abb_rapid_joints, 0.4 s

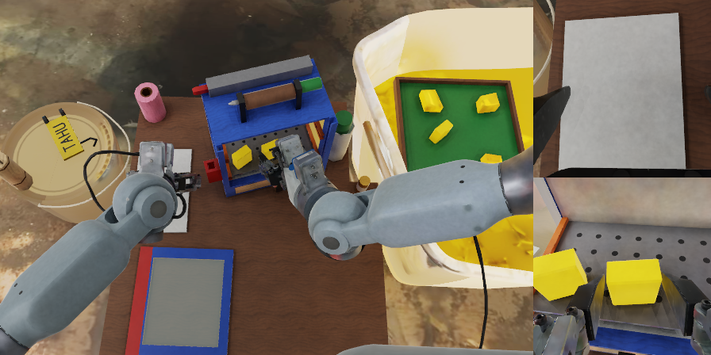R joints -156 -74 81 101 108 17 47, 541 85 89, 72 38 -58, 46 -89 0, 49. L joints 48 -35 6 -110 -93 41 -57, 494 307 42, 53 11 -84, 4 -99 -10, 101. Camera 94 79 969, 40 1 -92, 4 -100 0
T_ROB_R: MoveAbsJ [-156.5,-73.6,81.2,100.9,107.6,17.1,47.4], vmax, fine, tool0;
T_ROB_R: g_MoveTo 48.7;
T_ROB_L: MoveAbsJ [47.9,-35.0,6.0,-109.6,-92.6,40.5,-57.3], vmax, fine, tool0;
T_ROB_L: g_MoveTo 101.4;

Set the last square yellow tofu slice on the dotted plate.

T_ROB_R: MoveAbsJ [-153.7,-69.8,79.2,112.1,104.8,19.7,53.8], vmax, fine, tool0;
T_ROB_R: g_MoveTo 50.3;
